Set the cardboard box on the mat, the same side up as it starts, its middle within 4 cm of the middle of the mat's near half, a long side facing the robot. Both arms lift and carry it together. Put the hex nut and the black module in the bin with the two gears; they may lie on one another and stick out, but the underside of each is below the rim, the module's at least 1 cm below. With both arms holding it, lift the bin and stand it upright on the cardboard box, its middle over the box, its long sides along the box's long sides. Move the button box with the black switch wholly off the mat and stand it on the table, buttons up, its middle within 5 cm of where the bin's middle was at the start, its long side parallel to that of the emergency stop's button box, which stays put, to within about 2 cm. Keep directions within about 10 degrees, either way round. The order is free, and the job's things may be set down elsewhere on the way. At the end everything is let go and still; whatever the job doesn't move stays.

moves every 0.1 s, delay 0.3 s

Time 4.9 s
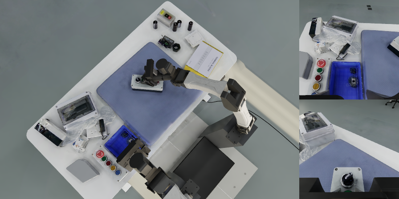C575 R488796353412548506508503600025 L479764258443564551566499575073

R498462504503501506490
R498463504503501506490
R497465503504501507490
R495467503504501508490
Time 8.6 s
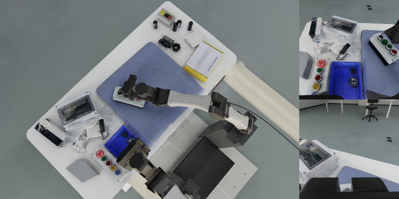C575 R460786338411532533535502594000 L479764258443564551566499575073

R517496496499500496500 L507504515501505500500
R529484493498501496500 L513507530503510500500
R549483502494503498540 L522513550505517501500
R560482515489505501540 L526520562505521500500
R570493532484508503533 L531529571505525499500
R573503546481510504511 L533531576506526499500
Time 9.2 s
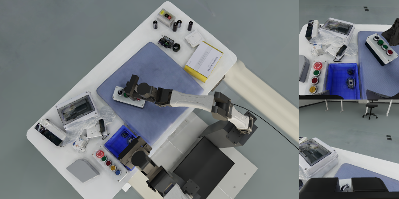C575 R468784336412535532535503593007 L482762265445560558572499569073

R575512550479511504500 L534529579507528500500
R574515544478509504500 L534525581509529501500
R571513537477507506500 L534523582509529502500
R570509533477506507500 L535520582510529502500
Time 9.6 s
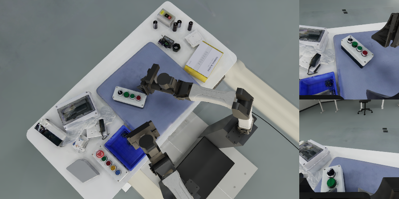C575 R493780349415538536546519587039 L492770288463558573588495548073

R570507533477506507500 L537515582511530503500
R571507533477506507500 L538510583513530504500
R572510531476505506500 L543512579514530504500
R573515528475504504500 L548517574513530503500
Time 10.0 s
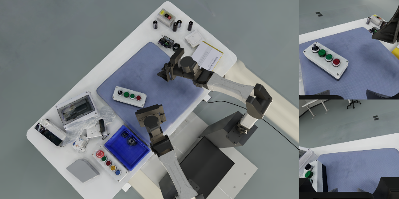C575 R518783365418542538555539574039 L503780312487554583597492521073

R574519526473504503500 L555525565511528503500
R574521523472503503500 L559530560510527502500
R574520523471503504500 L564535551509525502500
R572517526472503505500 L566537546508524502500
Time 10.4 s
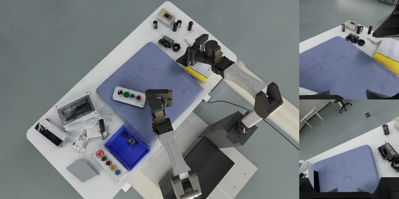C575 R543782381419542541559556558039 L516786336510544589599493492073

R570519528472503505500 L567539541508522502500
R570523527471503505500 L567540538508521502500
R568529527468504506500 L562538534508518502500
R566533528467505507500 L557536530507517501500
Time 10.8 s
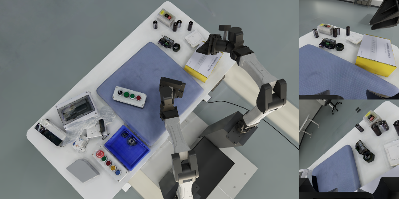C575 R570783394421546540560570538039 L537798351532539586594495468073

R557546531463507508500 L546530525506514501500
R549556532459509510500 L538526522505512501500
R528567523459510510500 L523519513503508501500
R512572512459510510500 L512514506502505501500
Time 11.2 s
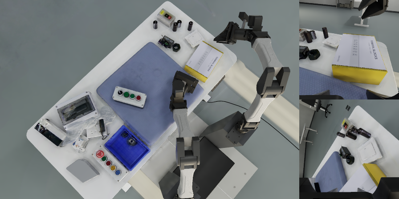C575 R594788410422551537558580513039 L556809362546534582587498451073

R492561490467507508500 L505511500501503501500
R478548480478504506500 L502511500
R480528480487502504500 L502512499
R485513490495501503500 L502513498
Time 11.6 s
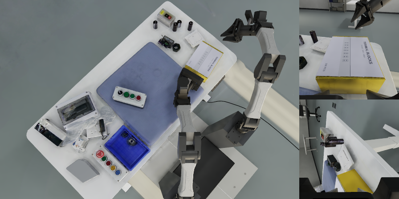C575 R603807419422556528552583478039 L561811365551531580585500447073

R494497503 L502514498
R498494505504501501500 L501513498
R500496502 L501509498
L501504499
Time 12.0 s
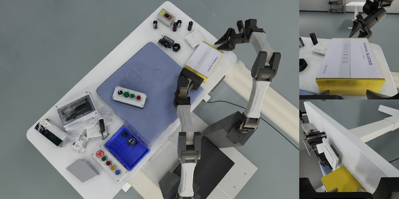C575 R597815413421557522549581468039 L561811366551530580584502446073

R500501498
R500501498
R500501498
hold
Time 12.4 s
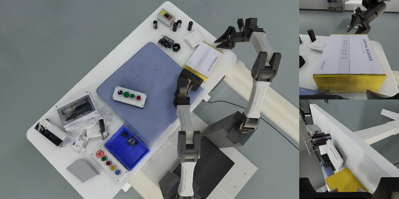C575 R597814414421556524549582469039 L561814365552532580584501445073

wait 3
R496502494500500501500 L504499503
R491504488 L507499506
R486505483500499502500 L510499510
R483504485501499503500 L511500511
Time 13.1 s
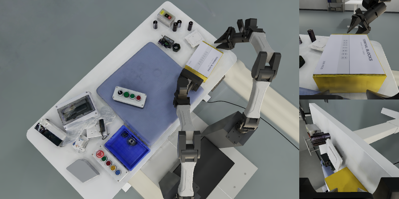C575 R597815413420556523548582469039 L562814365552532580584501445073

R481500486499497504500 L513497509500500499500
R478498485496496505500 L514492507502501499500
R475496481492494507500 L518485507505502499500
R471496473489493508500 L523479508507503499500
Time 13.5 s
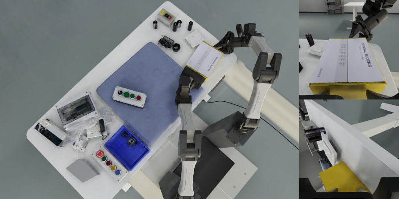C575 R595817407419555523546582466039 L564812368553530580583503444073

R467494467486491510500 L529472508510504498500
R463493461483490512500 L534466509512506498500
R463471464484490512500 L534443510514506498500
R463449466485490513500 L533419510516506498500
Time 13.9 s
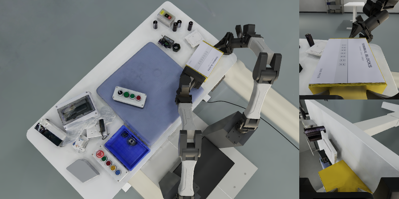C575 R594817407419554523546582466039 L565812369552530580583503444073

R463426467487490514500 L534396510518506498500
R462407467488490515500 L534373510522507497500
R462400466487490516500 L534362507522507497500
R462404463485490516500 L534359503521507497500
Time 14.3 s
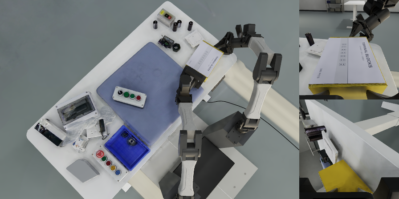C575 R594813407419555523546582466039 L564811369552532579583501445073

R453426445482490516500 L523377488519508498500
R444446428480490516500 L511399473517510499500
R434468410478490516500 L497426458515512500500
R425480403479489515500 L485445453515513500500
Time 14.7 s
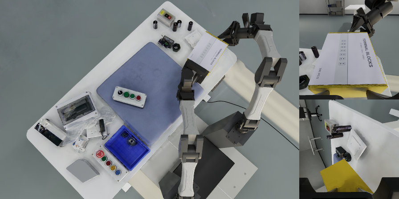C575 R594788409419553527546585474040 L564790371552528581583504445073

R422487401482488513500 L480457452515514501500
R424488404485488513500 L480460456517514502500
R427485406487488513500 L483459458520515503500
R430485406487489513500 L484457459521516503500
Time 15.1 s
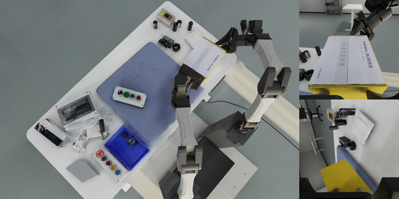C575 R583787390419553526545584468040 L552786354555533577581499442073

R431485406486489513500 L484456459521517503500
R433487405486488512500 L484457459521518503500
R434488405486488512500 L485461457519518503500
R435489405486487511500 L486465455517519502500
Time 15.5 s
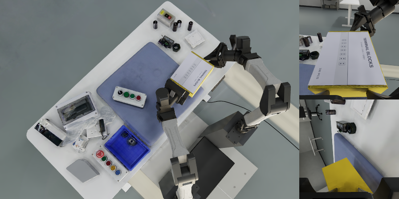C575 R569788372420552530545585471040 L536790336559534574579497439073

R436488405486488511500 L487467454516519500500
R436487405487487512500 L489470453516519498500
R443492414488487512500 L498477461515518497500
R450497423488486512500 L506484470515517496500
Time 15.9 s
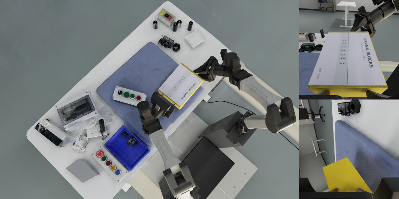C575 R554788354421551534542586471040 L520790320562532572576498435073

R462507439488486511500 L518492486514515497500
R470514450489486510500 L525500497513515496500
R476521458490485509500 L529509504512514495500
R478526459491484507500 L530517505509512494500
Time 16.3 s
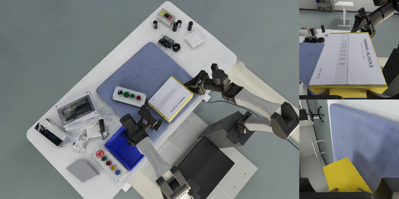C575 R544793339422552535542585466040 L509794306563532570575498434073

R478513460493482508500 L530509505509511493500
R477498461495481509500 L528502505507509494500
R482498472497486506500 L521502502503506494500
R486501483499491503500 L513505500500503496500
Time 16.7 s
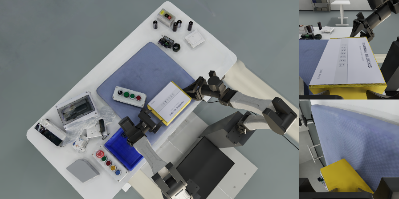C575 R545805338425555535541581459040 L509801306565531569572503431073

R490501494501496501500 L505507498498501498500
R494502505503501500500 L498510496497499499500
R498501508503501500500 L495508492497499499500
R502499511 L492507488497499499500
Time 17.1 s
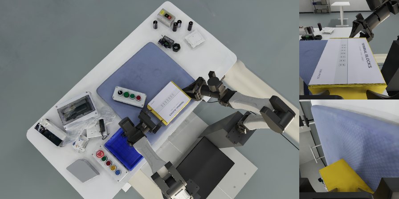C575 R545806338424555535540582459040 L509802306565531569572503431073

R505500513 L490505485497499499500
R507500514 L488502485
R505501510 L489498489
R501501505 L493497493
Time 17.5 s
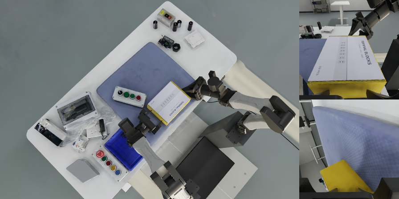C575 R546805340424554537539582459040 L508804304566532568572502430073

R498502502501498499500 L498497496
R497502502 L498498497
R498502503 L498497498
R498502503 L497497499
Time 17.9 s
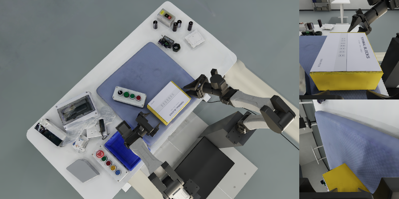C575 R547805342424554537539583459040 L506804302565533569572501431073

R498502503 L497497499
R498502503 L497498499
R498501503
R499501502
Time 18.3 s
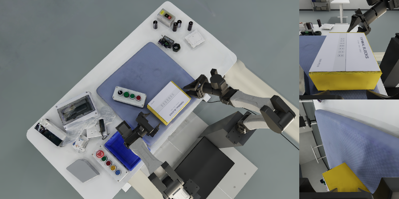C575 R547805341424554536539583460040 L505804302565533568572501431073

hold
hold
hold
hold
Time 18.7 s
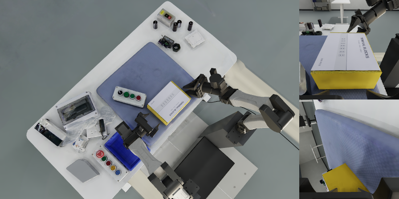C575 R547805342424554536540583461040 L505804301565532569572500431073

R502484502 L492488491
R504467504 L484476482500499500500
R506444506502499499500 L477468470494486500467
R508428505504497499500 L477467460489473499467
R501443493514488492500 L486475458482459498480
R496467481522480484500 L485477467479450500500
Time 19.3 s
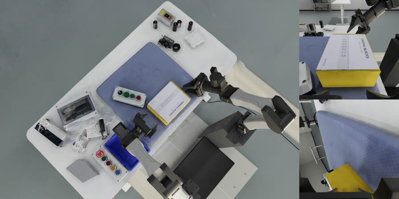C575 R547797345424553538539583461040 L499799298562532571575502434060

R491497471528475477500 L478483475478442502505
R489511469533473474500 L473489478477437501500
R488512473537472474500 L473494476477434499500
R487509480541473475500 L474496471477432498500
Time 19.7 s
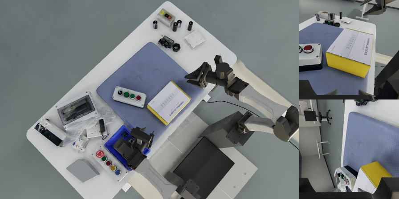C575 R543776345421547539546588488040 L498791283531547582595491469039

R486505484543473477500 L476500466478430497500
R486503485544472478500 L478504460479428495500
R485503485544472478500 L482508456481427493500
R484503485544472479500 L483506455484426493500
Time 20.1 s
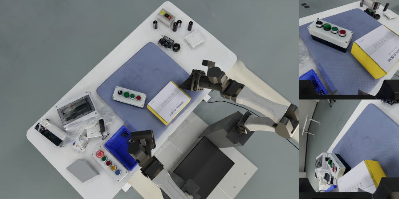C575 R537776337420550533560572536040 L494787277484565575596492527039

R478505481542468482500 L485506457489426494500
R474506478540465484500 L488511459492427494500
R464510471534460490500 L493517459494427493500
R456511464529455494500 L496517460496428493500
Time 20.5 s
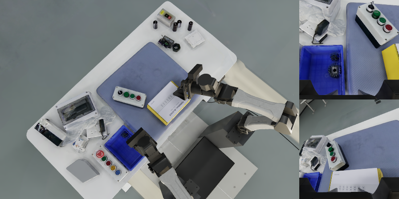C575 R529775330418550529550538578040 L491789268452578540559494580039

R447513457520450499500 L498515462498428495500
R439511450513446504500 L499514464499429496500
R436508445507444508500 L500514466500434497500
R437507440504442509500 L500514467499437498500
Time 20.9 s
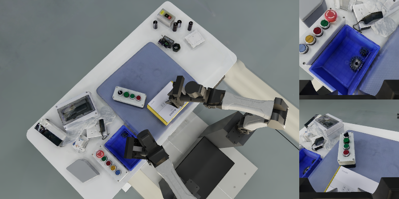C575 R516780321416554508515508598040 L490795260448585499496498600039

R443505440502445509500 L500522474499453500500
R452506441500448507500 L500530483499468502500
R467508447499455505500 L500523490500482503500
R477511453498461502500 L500515493500489503500
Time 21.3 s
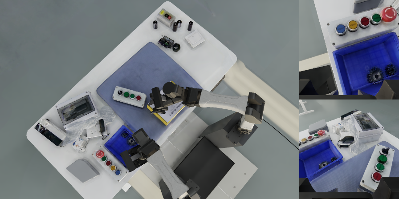C575 R492784308419549467463502593040 L490801253463588470441503581039

R494511465498474499500 L497506497502493504500
R505510476498484497500 L496503499502495504500
R513509483498491495500 L497502498501497503500
R510505488498494497500 L498502498501497503500
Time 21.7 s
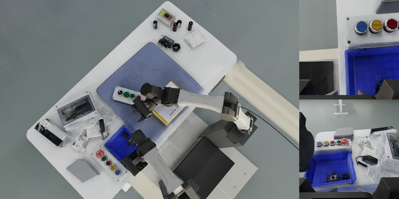C575 R478784296434544440431496573040 L491806251468588464431504572039

R506503491498496498500 L498502498500498503500
R504503491498497498500 L498500498
R503503493499498498500 L497498499
R502503494 L498498500
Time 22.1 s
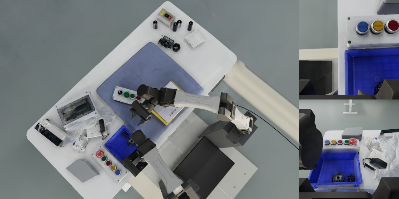C575 R481786294439545435427499569040 L491807251468588464429503570039

R501502496 L499498500
L500498500
L501498500
R499501502 L501498500
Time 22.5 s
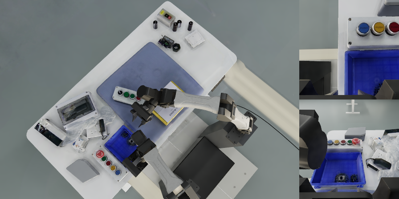C575 R482786291441546434426501567040 L490807251466587464428501570039

R499501502
R499501502
R499501502
hold
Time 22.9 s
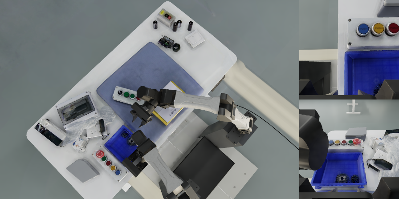C575 R482786291441546434426501567040 L490807251466587464428501570039

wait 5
L499514497
L499527496500501499500
L498536497
L495538502
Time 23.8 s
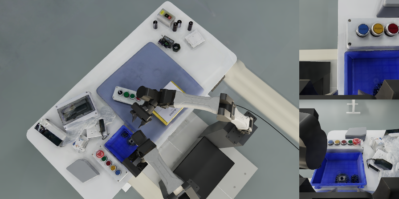C575 R481786291441546434426501567040 L490809250466587463428501570039

L492527507503501501500
L492518508
L493509508502501501460
L494507506501501500460
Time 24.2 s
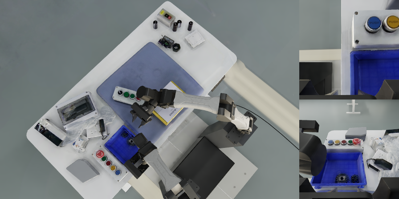C575 R481786291441546434426501567040 L491817248467587463429502570039

L497507503500501499474
L499507501499501498489
L499507501499501498489
L500506501498501498489
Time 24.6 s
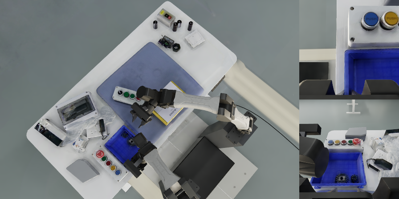C575 R481786291441546434426501567040 L490818249464587465429499570012

R488509492 L509504493498501498490
R476519484 L519501486499501498490
R466529474 L528502479499501497490
R463536466500501500500 L534502472498501497490
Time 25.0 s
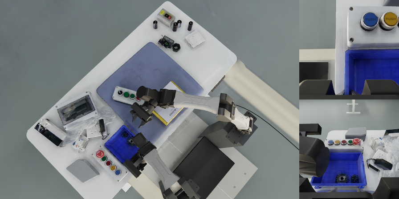C575 R481786291441546434426501567040 L489818250464587465428498570012

R467535462 L540502469495501495490
R470528464499503502500 L542502467494501494490
R474520468500503503500 L534502472493501493491
R476514470500503505500 L527502476493501492491
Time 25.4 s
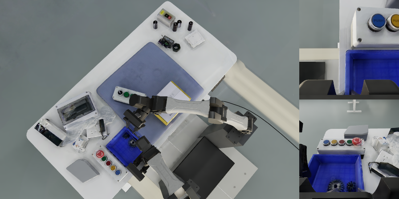C575 R471801279443547433425503566040 L494818246460587470429491569010

R482505482500503505500 L521502480492501492491
R488499492500503504500 L520502481492501492491
R491495500500503503500 L520502481492501492491
R493495504500503503500 L520502481492501492491
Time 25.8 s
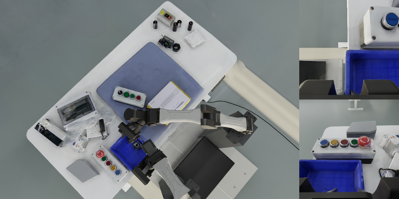C575 R466807270443547433425503566040 L497818244459587471429490569009

R494496504500502503500 L520502481493501492491
R495497504 L518502481493501492491
R497499503 L516502483493501493491
R499500503 L513502486493501494491
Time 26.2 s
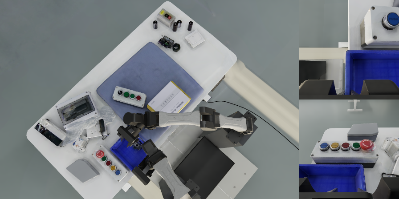C575 R465807269442546433425501566040 L497818244460587470428491569009

R500501503 L509502489495501495491
R501502502 L507502492496501496490
R501502501 L505502494497501497490
R502503500 L503502495497501498490
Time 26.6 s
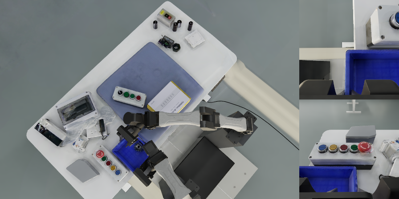C575 R464806269440545434426500567040 L500818241463587467428496570010

R502503499 L502502497
R502503499 L502502497
R502502499 L501501498
R501501499 L501501498
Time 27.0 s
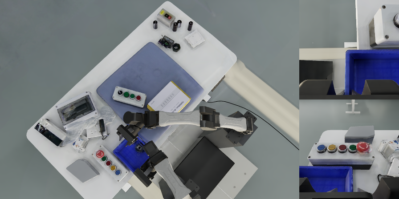C575 R464806270440545434426500567040 L501818240464587466428498570011

L501501498
L501501498
L501501498
L501501498
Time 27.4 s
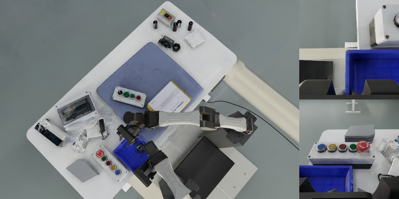C575 R464806270440545434426500567040 L501818240464587466428498570011

L501501498
L501501498
L501501498
L501501498
L501501498
L501501498
L501501498
R494508497 L500501499
R489517494 L500500500
